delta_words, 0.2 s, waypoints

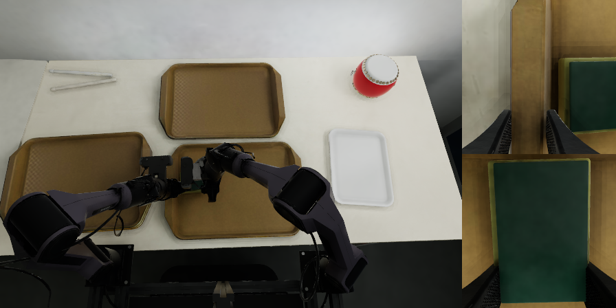R -58 917 265, -25 97 1, -7 -2 100, 57. L -168 904 238, 8 95 30, 99 -10 4, 27. Camera 942, 2 93 36, 100 -2 0

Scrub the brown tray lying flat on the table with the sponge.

R right 9 down 10 near 53 tipnear 1 cw 1 tipright 1 close 41 L down 2 near 2 tipleft 1 close 27
